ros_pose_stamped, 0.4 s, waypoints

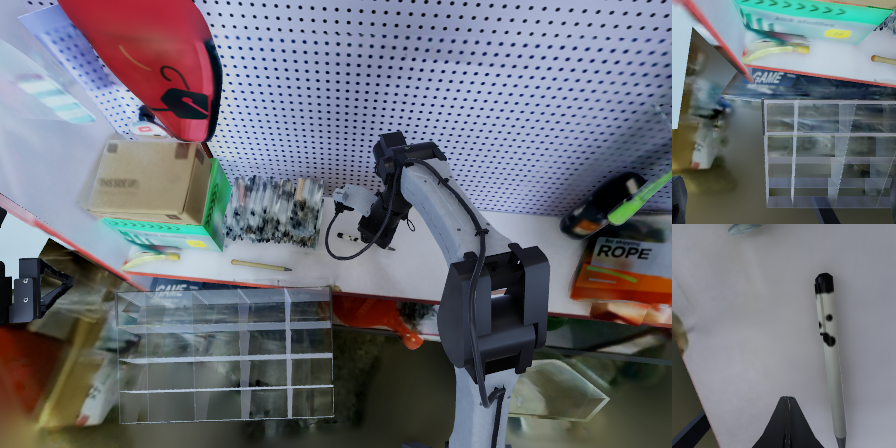R 421 -109 73, -4 31 -95, 88 -45 -18, 0. L 266 358 297, 45 -1 -89, 0 -100 1, 98. Camera 108 -30 706, 48 -2 -88, -5 -100 0
right_pose: {position: {x: 0.4207, y: -0.1090, z: 0.0731}, orientation: {x: -0.848, y: -0.506, z: -0.064, w: 0.144}}
right_gripper: {position: 0.0000}
left_pose: {position: {x: 0.2660, y: 0.3582, z: 0.2972}, orientation: {x: 0.973, y: 0.004, z: 0.229, w: 0.006}}
left_gripper: {position: 0.0982}

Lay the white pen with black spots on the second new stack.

right_pose: {position: {x: 0.4452, y: -0.1202, z: 0.0831}, orientation: {x: -0.814, y: -0.532, z: -0.190, w: 0.136}}
right_gripper: {position: 0.0320}
left_pose: {position: {x: 0.2658, y: 0.3578, z: 0.2978}, orientation: {x: 0.974, y: 0.005, z: 0.226, w: 0.003}}
